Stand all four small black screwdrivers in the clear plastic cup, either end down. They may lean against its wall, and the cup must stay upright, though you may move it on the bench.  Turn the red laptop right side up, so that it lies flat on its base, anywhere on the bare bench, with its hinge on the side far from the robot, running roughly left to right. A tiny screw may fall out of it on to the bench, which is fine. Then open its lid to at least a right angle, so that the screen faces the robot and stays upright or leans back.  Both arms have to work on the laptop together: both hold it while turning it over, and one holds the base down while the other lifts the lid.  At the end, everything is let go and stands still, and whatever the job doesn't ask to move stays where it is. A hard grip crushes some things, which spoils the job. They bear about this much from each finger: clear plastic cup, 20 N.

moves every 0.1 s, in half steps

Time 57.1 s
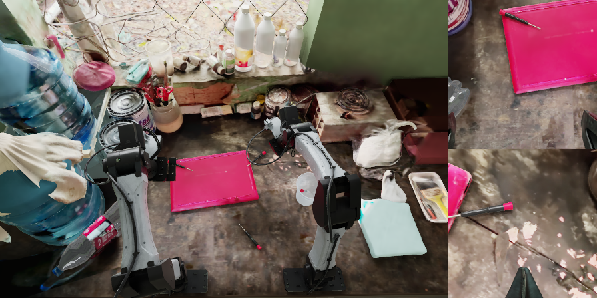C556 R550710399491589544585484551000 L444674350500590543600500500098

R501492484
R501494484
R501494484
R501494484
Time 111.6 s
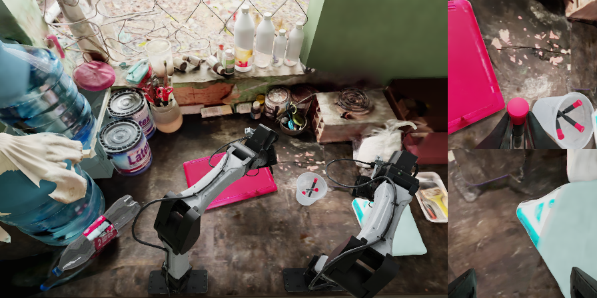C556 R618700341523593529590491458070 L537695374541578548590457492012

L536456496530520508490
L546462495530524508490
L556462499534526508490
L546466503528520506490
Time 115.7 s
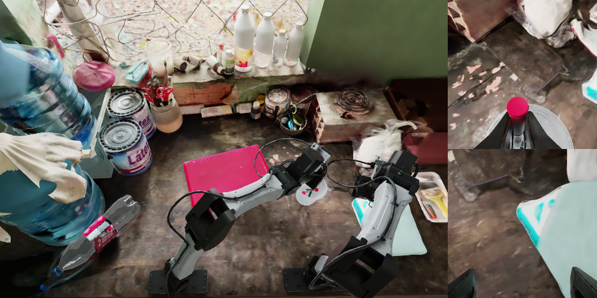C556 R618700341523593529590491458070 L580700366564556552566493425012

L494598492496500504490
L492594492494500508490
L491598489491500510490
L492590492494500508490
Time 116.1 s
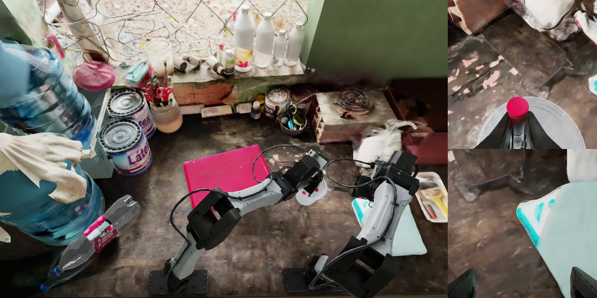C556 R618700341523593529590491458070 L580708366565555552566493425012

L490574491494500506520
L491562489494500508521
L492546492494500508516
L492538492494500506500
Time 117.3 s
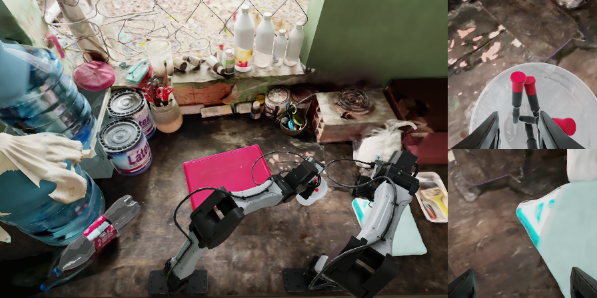C556 R618700341523593529590491458070 L576717364558566548567495426032

L497372482515496481521
L481388455522494475521
L477412453517494479510
L467448448515490487500
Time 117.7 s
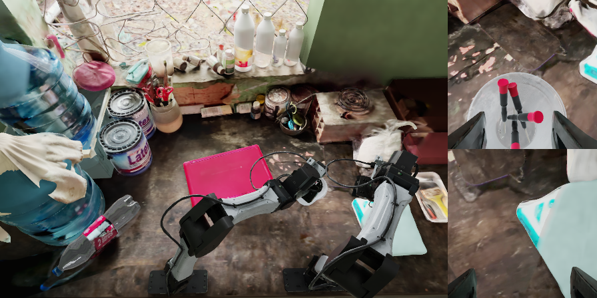C556 R618700341523593529590491458070 L576707357563557552566495425052

L459470449515486487500
L452478439515486487500
L452482439517486485500
L453486447519484483500
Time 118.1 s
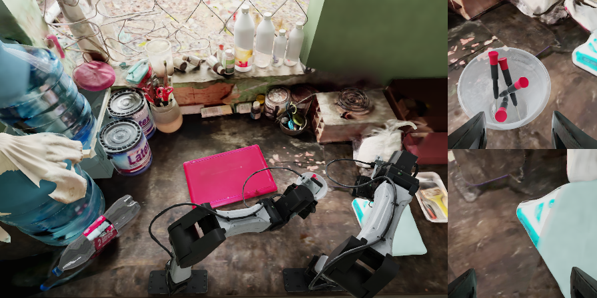C556 R618700341523593529590491458070 L570710345564550558568497427052

L458492461517482487500
L465514478515482489500
L472526492517482485500
L476538497515484487500
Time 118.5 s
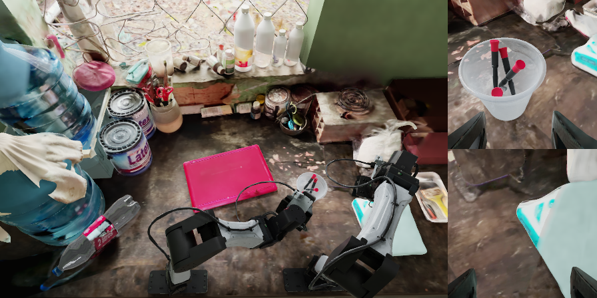C556 R618700341523593529590491458070 L566714340565538566572497431052

L482568501512484495500
L486588505512484499500
L489586509512486499500
L495580516510486501500
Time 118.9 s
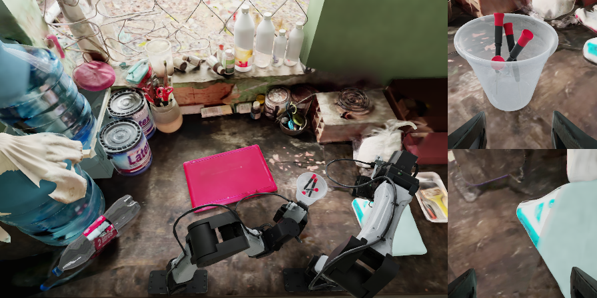C556 R618700341523593529590491458070 L566728340562531572576497435052

L501566520510488501500
L505552520510492501500
L509530519508494500500
L517512523506496498500
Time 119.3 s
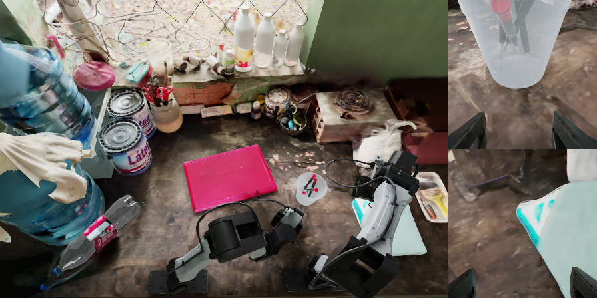C556 R618700341523593529590491458070 L565740341559531574578500437052

L522496527506496494500
L524490528506496494500
L521492525506498496500
L518490527504498496500
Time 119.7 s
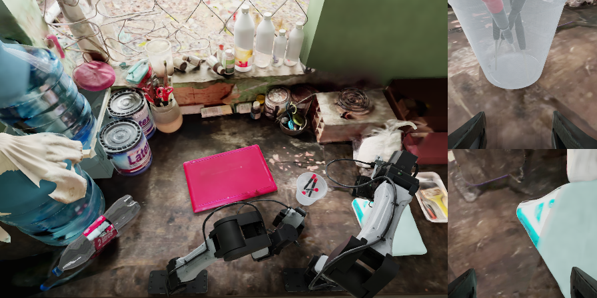C556 R618700341523593529590491458070 L567743342560530575578501437052

L518490529504498496500
L518490529504498494500
L520494527504498496500
L517490521
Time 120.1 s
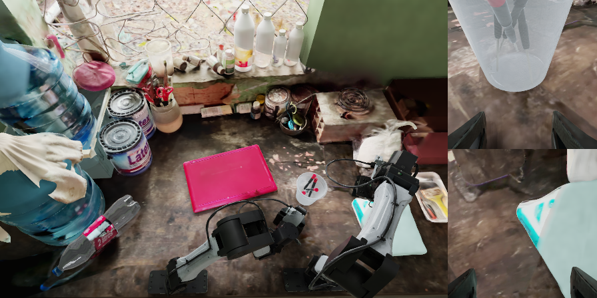C556 R618700341523593529590491458070 L568744344559530575579501438052

L515484519
L513482517
L511482517
L511482517
L511482517
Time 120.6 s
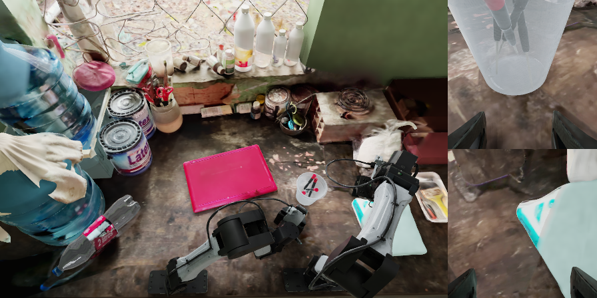C556 R618700341523593529590491458070 L569744345559529576579501439052

L509486513
L506492506
L504496502
hold
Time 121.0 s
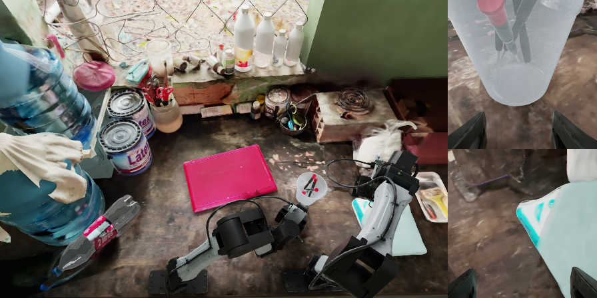C556 R618700341523593529590491458070 L570742347559527576579501439052

hold
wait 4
L513500517
L528498536
L532500542
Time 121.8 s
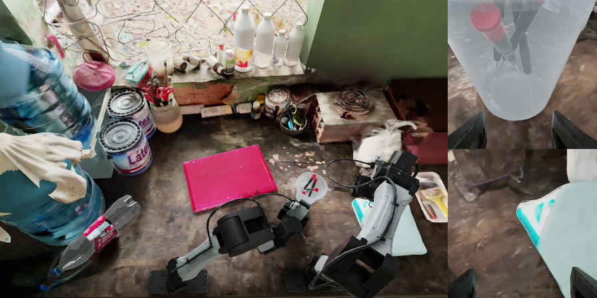C556 R618700341523593529590491458070 L573741351558527577580500439052

L528504536
L526508530
L530508530
L532506536
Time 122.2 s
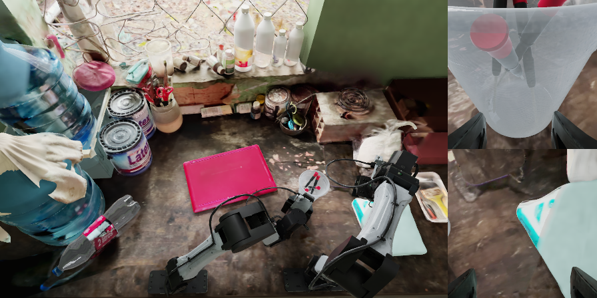C556 R618700341523593529590491458070 L577742357558527577580500440052

L534504540
L536504540
L536504540
L532504536
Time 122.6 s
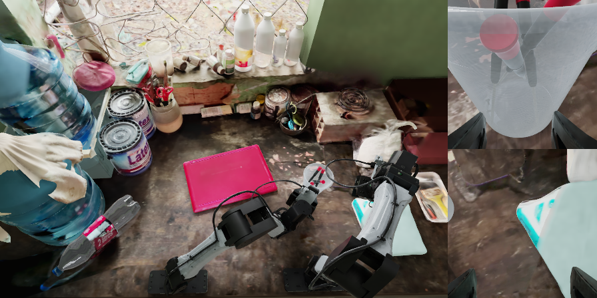C556 R618700341523593529590491458070 L583742364558527577580500440052

L528506530
L498500494
L472494460
L465494452
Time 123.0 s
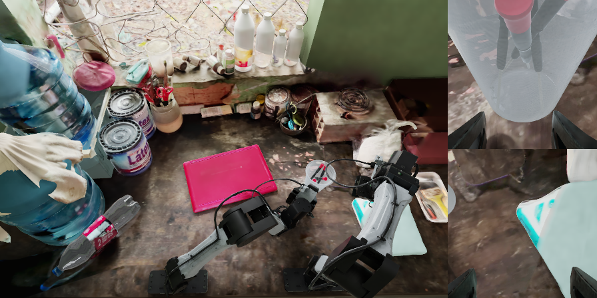C556 R618700341523593529590491458070 L582745365558529576580501439052

L459472441
L460452429502502494500
L466450438502500494500
R473504512502494500500 L460454462506496502540
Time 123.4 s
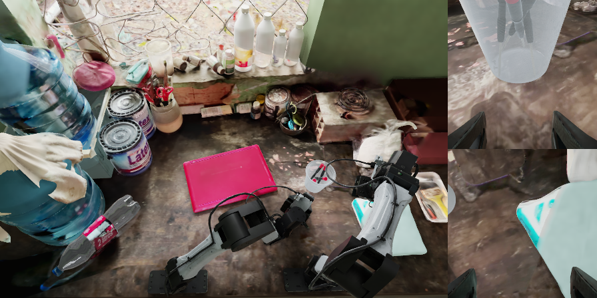C556 R617700341523593529590491458070 L576743356559531575578503437062

R446508527502490502500 L451458481507492510540
R426512536502486502500 L439462488509490519522
R445516523500494504500 L452464491507492516505
R447518521500496504500 L452464493509492517500
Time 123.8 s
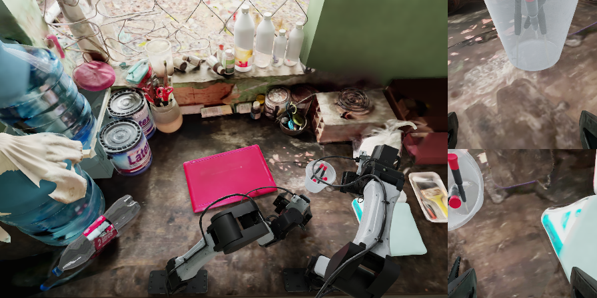C556 R607700347519592533594492467070 L569741354554535577579511440095

R440520524500496504500 L444468493511492521500
R424522532500492504500 L434470492510492527500
R447518519 L450470493509494519500
R447518519500498502500 L450466495511494519500
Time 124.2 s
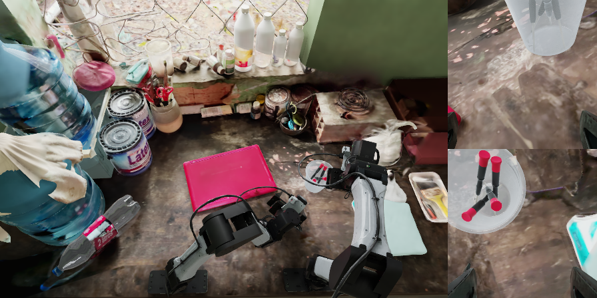C556 R597701352516592535596494474070 L562739353548540578578523441096

R440520524500496502500 L442470493511492523500
R426524530498492504500 L430474492510490527500
R449524519 L448472495511492517500
R451530521496498502500 L446470495511492519500
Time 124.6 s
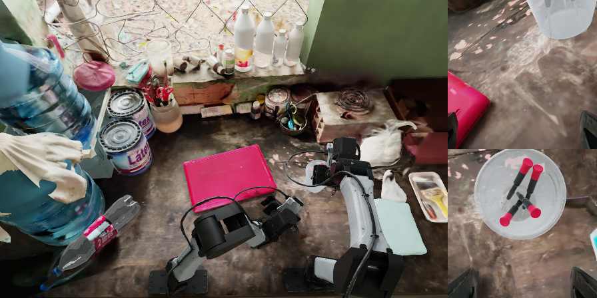C556 R586701357512592538598495481070 L554738352541543580575534444096

R444530527496496502500 L438476494511492523500
R428532532496492502500 L428472494510490527500
R451530521494498502500 L446472497511492519500
R451526523496498502500 L444472499511490519500
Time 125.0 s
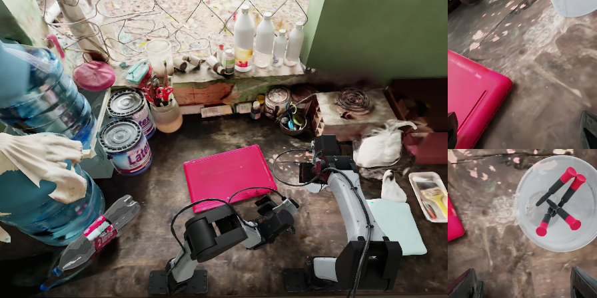C556 R576704361509592538599496488070 L547736352533546582571545446096

R444524529498496502500 L436476496511490523500
R430526538500492502500 L424476495510490529500
R450518529 L442476499511492519500
R450514531500496500500 L440474500511490519500
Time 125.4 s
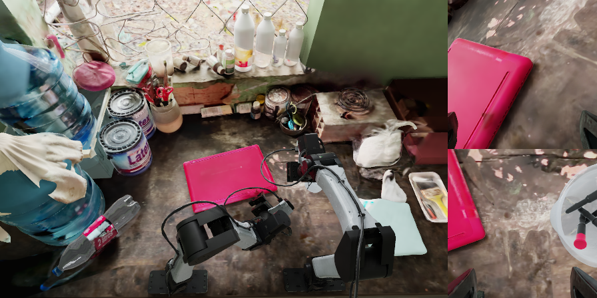C556 R566708365506593537600496494070 L539735351526548584565556449096

R442512539502494500500 L434480496511490525500
R427516548504490502500 L424478495510490529500
R448514533 L442476499511490519500
R448514533502496502500 L440476498511490521500
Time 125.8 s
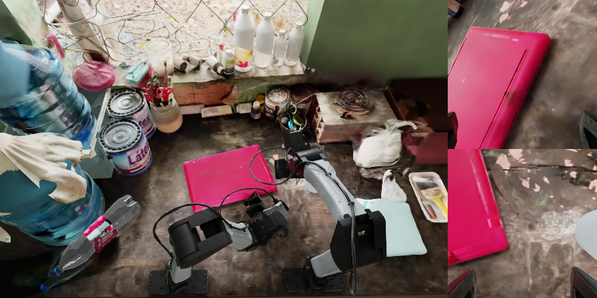C556 R556711370502592538600497501070 L531734350517548586558565452096

R440512538502494500500 L432480496511490525500
R425518546502490502500 L422478495512490529500
R446516533502494500500 L438478498513490521500
R448516531502494500500 L438478498513490521500
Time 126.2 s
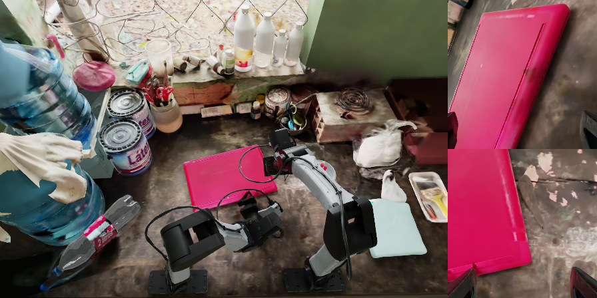C556 R546714375499592539600498507070 L524732350509547588550574455096

R438514536502492502500 L432482496511490525500
R423520545504488502500 L422480495510490529500
R444518533502492502500 L438480496511490521500
R444520531500492500500 L438480496513490523500
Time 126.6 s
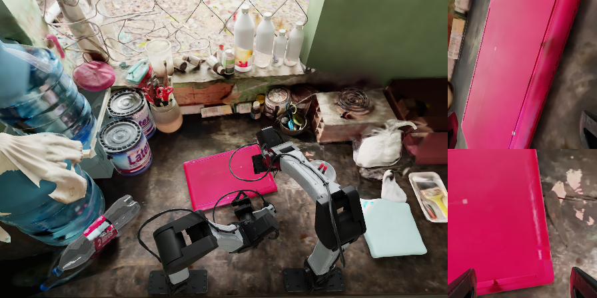C556 R536716380496592540599498514070 L516731349501546589542581458096

R436520536502492502500 L432482494512490527500
R419526543502488502500 L420480493512490531500
R442524529500492502500 L436480496511492523500
R442524529500492502500 L438480496511492523500
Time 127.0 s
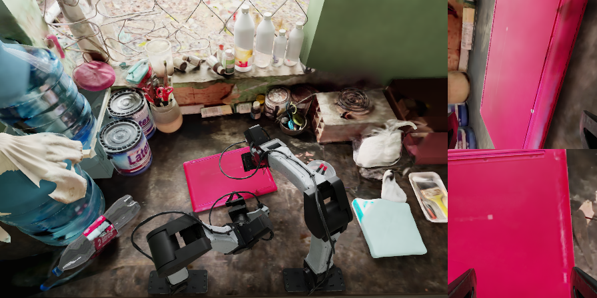C556 R527719386493591540598498520070 L508729349493543590532587461096

R436522534502490502500 L432482494510490527500
R419528541502486504500 L422482491512490533500
R438528526500488502500 L438482492511492525500
R438530526498488502500 L440484492511492525500
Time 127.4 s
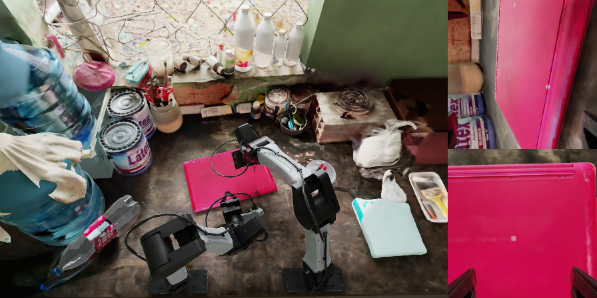C556 R517722391491591541597499525070 L500728348486539591521591464096

R430528532500486502500 L438486492512490527500
R418534537500482502500 L428490492512490531500
R437534522498484502500 L442488495511492525500
R437534522498484502500 L458500495509494515500
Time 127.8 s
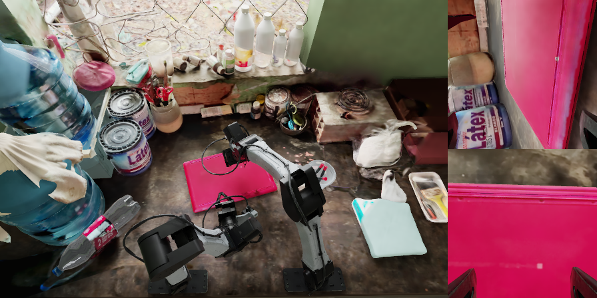C556 R508726396487590541595499531070 L494728348479535591510594467096

R430532528500484502500 L472514496510494507500
R416536533500480502500 L472530494506494506500
R435538516498484500500 L471530490503496510500
R441542515496484500500 L473516490504496508500
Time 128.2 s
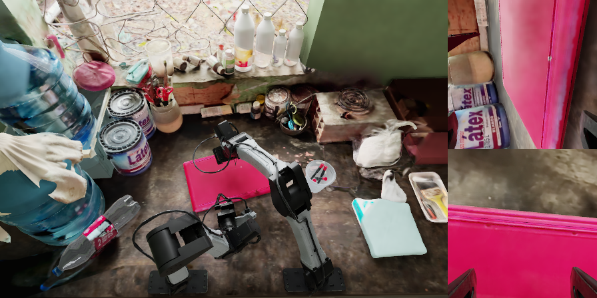C556 R497729402483589542593500537070 L493732348479533592510594468096

R445538517496484500500 L476504493504496506500
R443538521498484502500 L478502493504496506500
R449542511496484500500 L478500493504496504500
R460536504496488500500 L480500493504496504500
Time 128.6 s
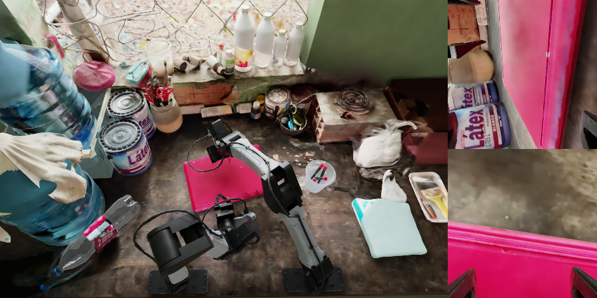C556 R490732406480589542591500542070 L492732348478532592509595469096

R472536498496490500500 L484500495504496504500
R480538495496494500500 L492498498
R482540495496494500500 L496498500
R484544495496496500500 L498500500
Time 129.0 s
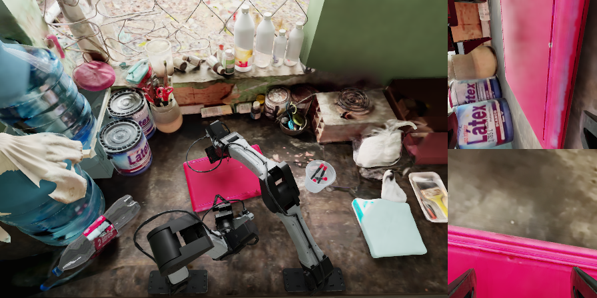C556 R489734407479588542590501543070 L490732347476531592508595470096

R484546493494496498500
R487548491494496498500
R486550493494496498500
R486542493496496498500
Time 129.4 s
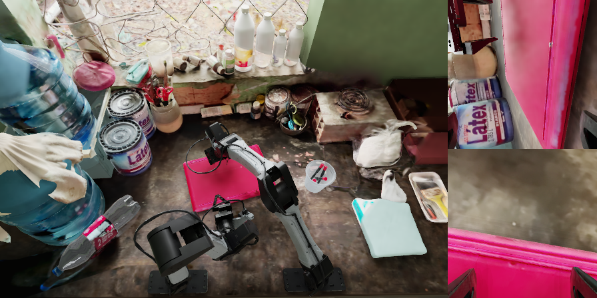C556 R488737407479589542590500544070 L490732347476530592508595471096

R488536491496496498500
R488532491496496498500
R490530491494496498500
R492532492494496498500
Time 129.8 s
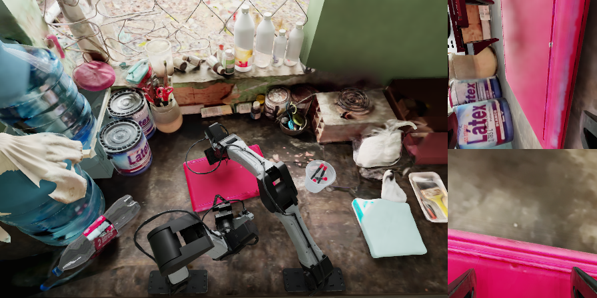C556 R487738407479588542590500544070 L490732347476530592508595471096

R492530492494496498500
R492524492
R492510496
R496500498
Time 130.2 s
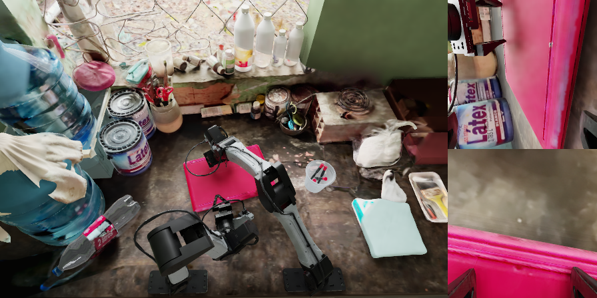C556 R487742406480590540589500545070 L490732347476530592508595471096

hold
hold
hold
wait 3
R500506502 L498504508
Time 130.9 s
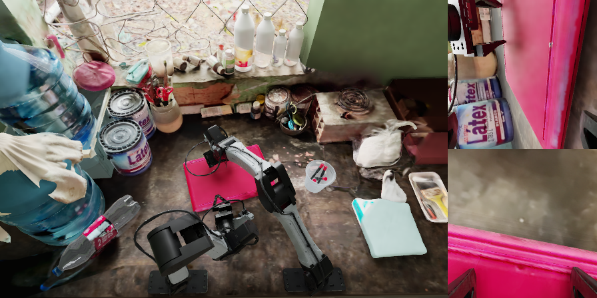C556 R487742406479590539589501546070 L490732347476530592509595471096

R500516502 L495506518502500500500
R500526502 L493514520
R500532502 L491522515497502510500
R507542490 L493522514495504512500
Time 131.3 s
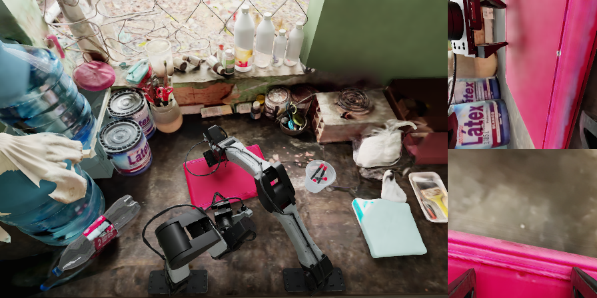C556 R486742407478589541589501546070 L489733351476528593512596474096

R511550477 L493522514495504510500
R516558467 L493518516493504510500
R516564461492500496500 L495516514493504510500
R518566459488500495500 L497510510496504508500
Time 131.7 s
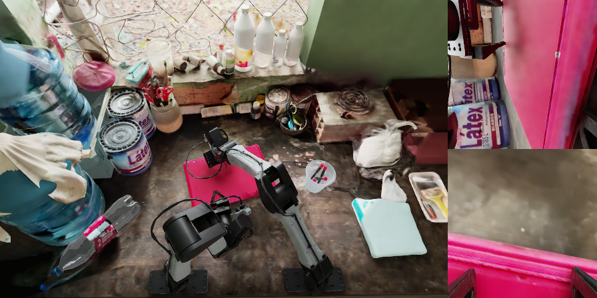C556 R486742407476586546589501545070 L488735353475528593511596474096

R518566459486500493500 L499512510494504508500
R516566459485500491500 L497512516494504506500
R516566459483500491500 L495512514494502504500
R516564459483500491500 L493512518494502502500
